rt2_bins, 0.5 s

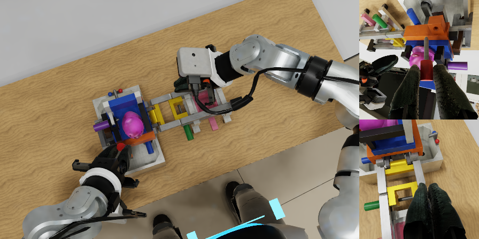R 345 -30 147, 19 73 -65, 96 -27 -2, 0. L 262 114 191, 55 -48 -69, 48 85 -21, 13. Camera 85 78 951, 24 -10 -97, -38 -92 0

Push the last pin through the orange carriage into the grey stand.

0 128 128 128 128 128 128 255 132 126 122 155 113 115 255
